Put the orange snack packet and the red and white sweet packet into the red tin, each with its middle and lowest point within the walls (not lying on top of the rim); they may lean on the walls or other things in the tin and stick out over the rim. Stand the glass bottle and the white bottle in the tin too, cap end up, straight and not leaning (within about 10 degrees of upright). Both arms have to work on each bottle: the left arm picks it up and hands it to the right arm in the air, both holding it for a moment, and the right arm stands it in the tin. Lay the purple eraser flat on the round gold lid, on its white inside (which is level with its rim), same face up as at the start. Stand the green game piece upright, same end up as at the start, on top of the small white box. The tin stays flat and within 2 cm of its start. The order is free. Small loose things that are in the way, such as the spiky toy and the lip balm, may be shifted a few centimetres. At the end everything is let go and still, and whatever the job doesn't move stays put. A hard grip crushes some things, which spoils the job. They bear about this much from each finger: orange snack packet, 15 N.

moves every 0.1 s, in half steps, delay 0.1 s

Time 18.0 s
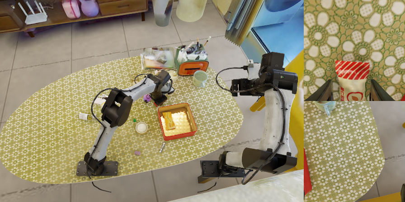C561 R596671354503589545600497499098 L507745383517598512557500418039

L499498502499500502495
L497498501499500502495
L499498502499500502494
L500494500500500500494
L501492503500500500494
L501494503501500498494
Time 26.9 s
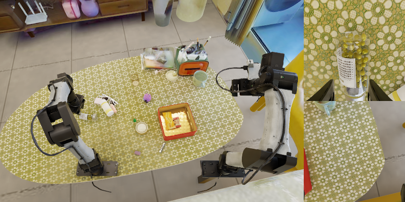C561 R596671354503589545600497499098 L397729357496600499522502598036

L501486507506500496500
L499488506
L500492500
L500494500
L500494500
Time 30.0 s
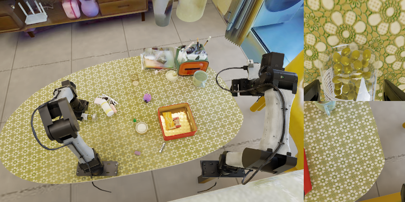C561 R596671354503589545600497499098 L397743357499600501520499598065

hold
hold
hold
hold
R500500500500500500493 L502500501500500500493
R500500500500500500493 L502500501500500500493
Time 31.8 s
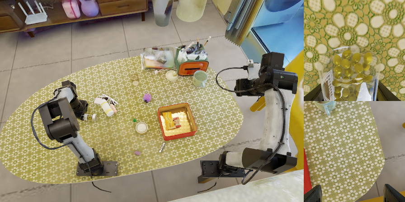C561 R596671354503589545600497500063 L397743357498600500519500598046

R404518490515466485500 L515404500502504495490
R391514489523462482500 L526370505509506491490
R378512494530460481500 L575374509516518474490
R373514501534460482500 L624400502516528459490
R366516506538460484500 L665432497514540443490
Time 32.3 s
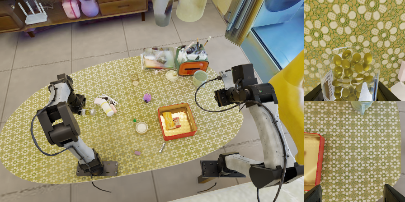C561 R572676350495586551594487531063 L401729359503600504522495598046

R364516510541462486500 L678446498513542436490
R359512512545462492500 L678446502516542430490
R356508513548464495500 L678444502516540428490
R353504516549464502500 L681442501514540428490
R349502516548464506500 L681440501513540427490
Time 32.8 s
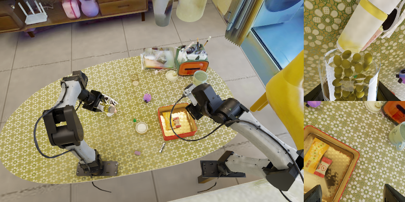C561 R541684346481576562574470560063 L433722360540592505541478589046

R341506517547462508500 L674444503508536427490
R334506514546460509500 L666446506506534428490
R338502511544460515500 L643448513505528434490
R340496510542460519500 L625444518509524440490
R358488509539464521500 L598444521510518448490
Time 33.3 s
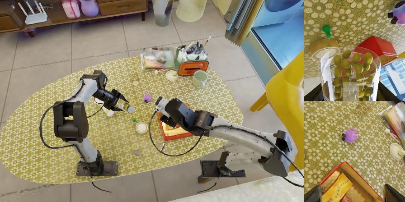C561 R511692344460562567554456572063 L463718359570571492548462579046

R372484507534468522500 L579446520509514456490
R397480505528474521500 L552454516508508466490
R416480502522478519500 L534460513509504475490
R447482501515486515500 L521464512508502482490
R467484501510492511500 L517468510507502484490
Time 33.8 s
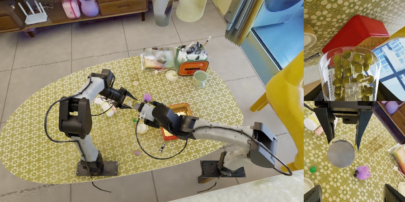C561 R491694345444549567544449574063 L473715361579560488546454576046

R482488501506496507500 L516468507506502485490
R487492499504498506500 L516470507506502485490
R489496500 L512474507507502490490
R489496500 L508480506506502492490
R491498500 L505486502504502495490
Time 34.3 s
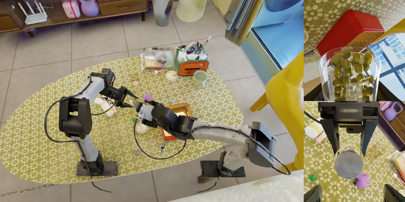C561 R489692345441545567544448573063 L475713362582556489544450575046

R496502498 L503494499
hold
hold
hold
hold
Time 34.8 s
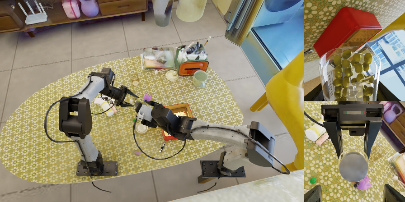C561 R488692345440544567544448573063 L476711362583554489543449574046

hold
R489510515
R476520529
R468526538
R465518544
R465494546504500506500
R464478543506498511500
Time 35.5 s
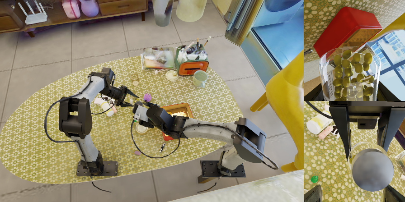C561 R484701348442548566541448575063 L476711362583554489543448574046

R468476538506498511500
R471484535505500509500
R470486533503500508500 L502496496
R472490529501498507500 L504494495
R482484521502498505500 L502496501
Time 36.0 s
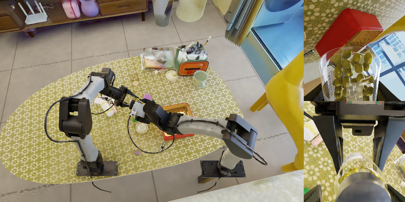C561 R480702354441546567542447574063 L475712362582556489544449574046

R487480514502500505500 L501496503
R491478511
R491478511
R491480511
R491480511
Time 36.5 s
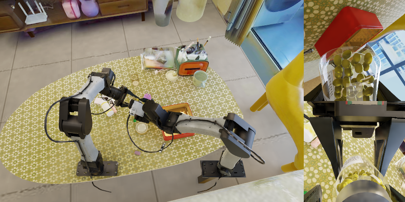C561 R479702355441546566542447574063 L476712362583555488544449574046

R494482508
R499490506
R502498505
hold
hold
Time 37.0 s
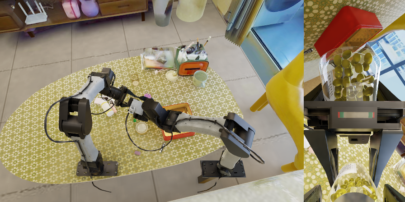C561 R478700356440544567543448573063 L476711362583555489544449574046

hold
hold
R501502498500500500493
R501502498500500500493
R501502498500500500486
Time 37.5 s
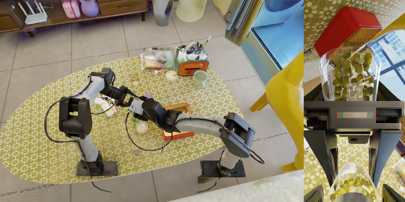C561 R478700356440544567544448573058 L476711362583555489544449574046

R501502498500500500486
R501502498500500500486
R499504497500498500486
R499504497500498500493
R499504497500498500493
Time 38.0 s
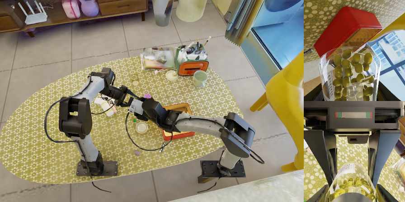C561 R478700356440544567544448573047 L476711362583555489544449574046

R499504497500498500493
R499504497
R499504497
hold
hold
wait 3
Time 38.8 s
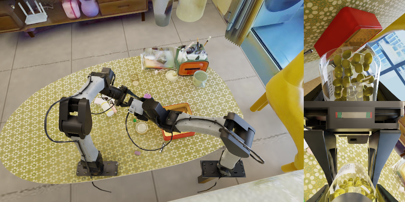C561 R478700356440543567544448573047 L476711362583555489544449574046

hold
L500500500500500500518
L500500500500500500518
L500500500500500500513
R505494504
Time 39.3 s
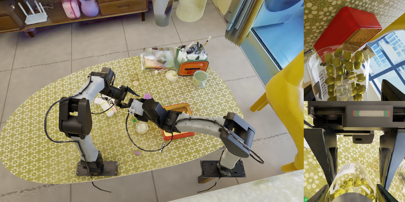C561 R477701355438544565542448575047 L476711362583555489544448574063

R504494506
R504494506
R503494503 L482492501
R503494503 L463480504
R526498505494506493490 L445470500503506503500
R550502507489506486490 L430468495504512506500
R581502510478508480490 L450498460517540516500
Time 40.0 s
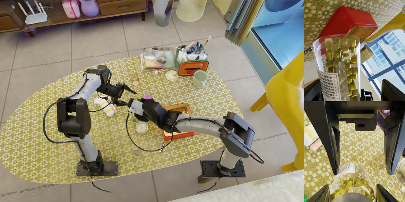C561 R479702356441547566541448575047 L471706364583555492543445572063

R604492511472512479490 L472534424524564526500
R626484508463514479490 L493562396531584533500
R636488503455514478490 L503568390538596537500
R647496499444516478490 L501568389544600535500
R656504494437518479490 L495562393547602532500
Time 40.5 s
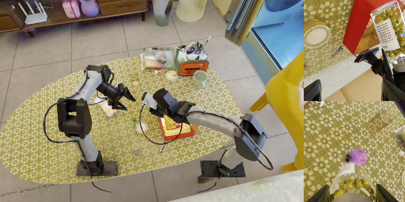C561 R501704361457568560541456580047 L470708354569568476571440535063

R651512484433518483490 L489558401551602527500
R645514474431516487490 L487560407552602525500
R622510466437512494490 L487564416553602523500
R600504466444508499490 L488564423554602522500
R571506464453504501490 L491562431553602519500
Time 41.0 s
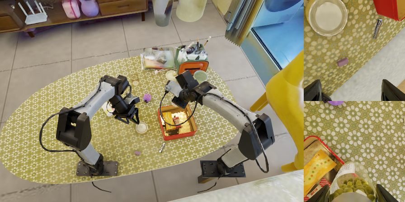C561 R530706366473588538553481582047 L473715333540585465579449467063

R550510465460502502490 L492562435554602517500
R525508467471498502490 L493560438552602516500
R508502471479496504490 L494560440553602515500
R499496478488494503490 L497556448551596514500
R497494483491496505490 L497554457549590513500
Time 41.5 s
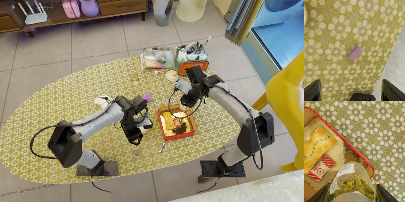C561 R539708364475594524556494582047 L476723315515596475538471412063

R498494486492496503490 L499546469543578510500
R498494486492496503490 L497542477540568509500
R499496488495498502490 L496536489534552508500
R500498491 L493530495529542508500
R501500494 L493524506523524508500
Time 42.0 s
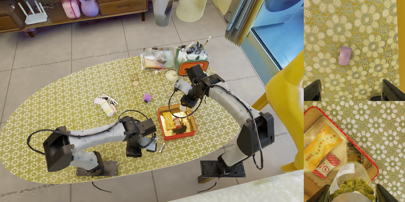C561 R539707363473594521555497584047 L478728304505599491493491401063

L491520511516514507500
L489516515512506507500
L488516512510504507500
L487516510508504508500
L485516509508504508500
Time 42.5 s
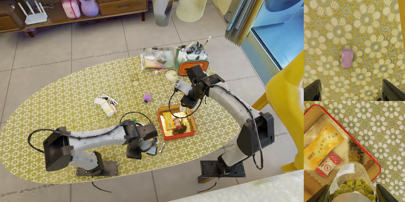C561 R539707362473594520555498584047 L479729304504600497487497401063

L488512508506504507500
L491508505502504505500
L497504503
L498504499
L498504499
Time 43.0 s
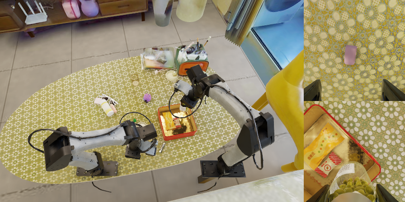C561 R539707362473594520555498584047 L477731305502600499484500401063

L498504499
hold
hold
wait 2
R501518503 L500520500500502500493
R501538503 L502538501501506498493
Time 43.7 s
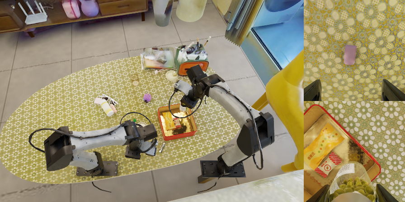C561 R539707362473594520555498584047 L477731305501600499484499401062

R502554501 L502550501501510498486
R503562499 L507548503502512496486
R502554505 L515540506503512493486
R500550509 L516536507503510493486
R500548509 L516530507503508493491
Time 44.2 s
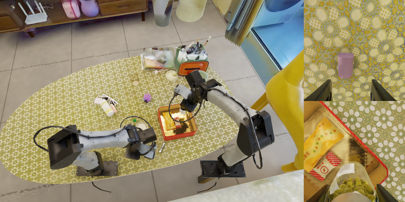C561 R539716361473594519555498584047 L476741305500600498478498402038

R499548506 L514526508502508495500
R500546504 L512522507502506495500
R500544504 L511518505502506495500
R501542503 L509510504502504495500
R504538502 L509504504
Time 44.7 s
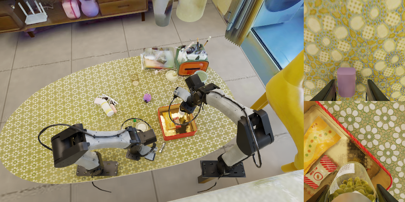C561 R539722362472594521555497583047 L477746305501600499474499403032

R504532502 L507500503
R503526499 L505500502
R503522499
R504522495
R504522495495498498490
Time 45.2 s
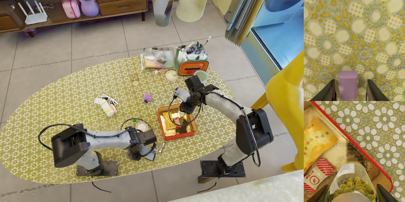C561 R539723363472593522555497583047 L477746305502600499473500404032

R505522493495498498490
R504518495495498498490
R502512495
hold
hold
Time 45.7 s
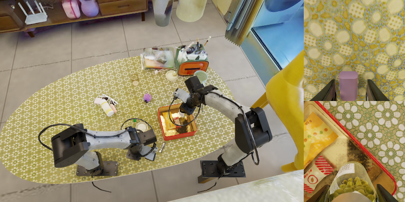C561 R540726362473594521555498584047 L477747305502600499473500404032

hold
hold
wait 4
R501502498498500499518 L499500502500500500495
R501502498498500499518 L499498502500500500495
R501502498498500499513 L500498500500500500492
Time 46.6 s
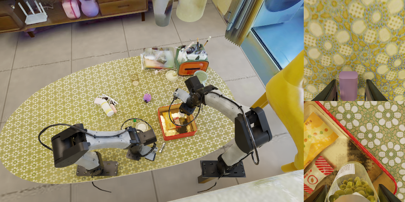C561 R539726363473594520555498584057 L477747305502600499473500404029

R501496498 L500500500500500500492
R500494500 L500498500500500500492
R500494500 L500498500500500500492
R500494500 L500498500500500500492
R500494500 L502500501500500500493
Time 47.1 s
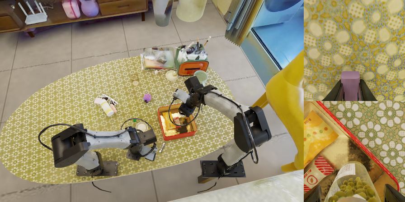C561 R539727362473594519555498584063 L477747305502600499473500404016

R500494500 L502500501500500500495
R500494500 L502498501500500500495
R500466500 L502470501500500500506
R499438502 L500440500
R498398505 L505418528501482498500
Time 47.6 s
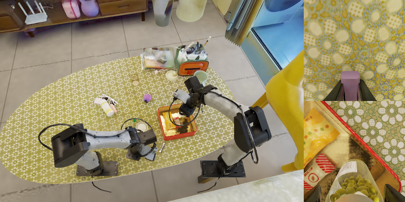C561 R540726362474595518555499584063 L477745305502600499473500404016

R497372507507500503500 L506408555501466498500
R501372498 L504436596499440502500
R507388490 L502464619496422505500
R509418484 L502490619492420508500
R510440483493500497500 L507496608493424506500
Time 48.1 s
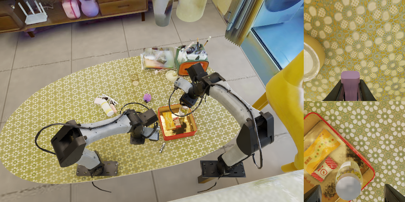C561 R538704365471593523555496584063 L481733323505600502504501400016

R509468484493500497500 L509496583497440503500
R507486488495500498500 L508500565497448501500
R505498493 L502514536497466501500
L499528517497476501500
L502532505500486500500
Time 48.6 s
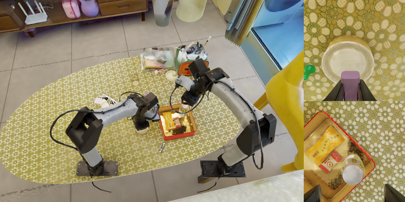C561 R539698363473594520554498584063 L482734339502600500536500407016

R501496503 L501534503500492500500
R498496504 L499534502500494500500
R498496504 L499530502
R498496504 L499520502
R498496504 L499512502
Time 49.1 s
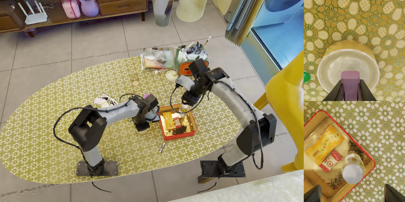C561 R540698362473594520555498584063 L482739339502600500539500408016

L500508500
L498508499
L496508498
L496508498
L495508496
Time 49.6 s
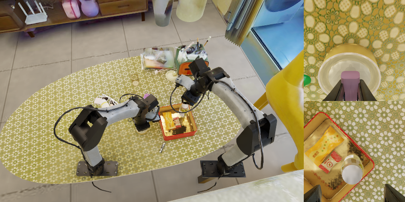C561 R539697363472594521554498584063 L482740340503600501539500408016

L496506498
hold
hold
hold
hold
L500498500500500500514
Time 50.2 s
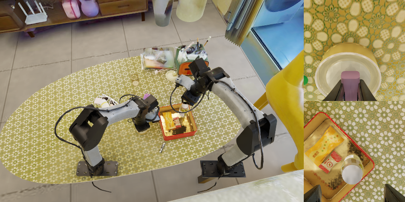C561 R539697363472594520554498584063 L482741339502600500540500409016

L500498500500500500514
L500498500500500500509
hold
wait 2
L496472505500494500500
L490444509503488499500
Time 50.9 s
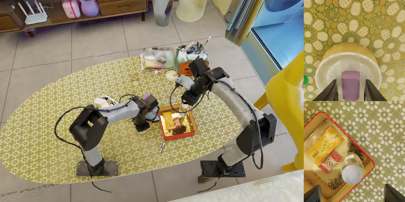C561 R539698363472594520554498584063 L482741339502600500541500409029

L461440529505462498500
L434442545510436498500
L404454558511412496500
L394466562512398499500
L389474563512392499500
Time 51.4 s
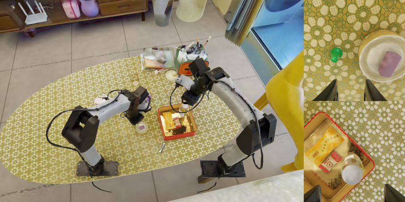C561 R539698363472594520554498584063 L470733349503600505570502428029

L388480560512390499500
L390482561512388497500
L390478565515388496500
L398474567519392497500
L406472574521396496500
